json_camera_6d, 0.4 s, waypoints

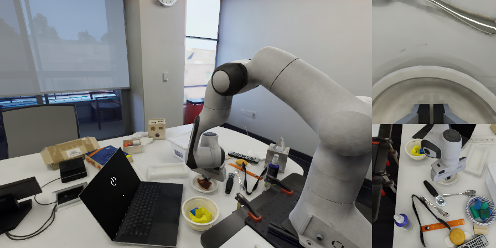R 115 308 1029, -1 91 41, 85 22 -47, 4. Camera 651, 3 -94 -34
{"arm": {"position": [0.115, 0.308, 1.029], "rotation": [0.519, -0.344, 0.783, 0.855, 0.217, -0.472], "gripper": 0.004}}

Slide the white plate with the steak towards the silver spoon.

{"arm": {"position": [0.124, 0.303, 1.076], "rotation": [0.517, -0.336, 0.788, 0.856, 0.181, -0.484], "gripper": 0.007}}
